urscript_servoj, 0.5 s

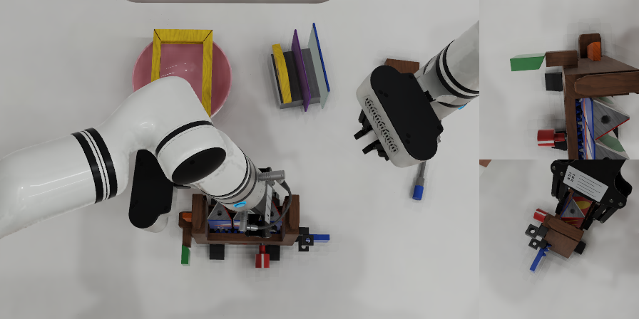R joints 67 83 -136 -45 -79 -76 82, 407 -158 176, -3 27 -96, 87 48 10, 14. L joints -77 -103 149 60 -89 -57 213, 325 -33 115, -2 -28 -96, 100 -8 0, 36. Camera 165 5 950, 27 0 -96, 0 -100 0
servoj([1.1662, 1.4428, -2.3689, -0.7776, -1.3803, -1.3349, 1.4269]) # right
rq_move(198) # right
servoj([-1.3398, -1.7900, 2.6025, 1.0557, -1.5488, -0.9865, 3.7244]) # left
rq_move(108) # left

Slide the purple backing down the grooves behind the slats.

servoj([1.0016, 1.3962, -2.3918, -1.0579, -1.4717, -1.0120, 2.0961]) # right
rq_move(219) # right
servoj([-1.3444, -1.7594, 2.5953, 1.0957, -1.5539, -1.0020, 3.7061]) # left
rq_move(109) # left
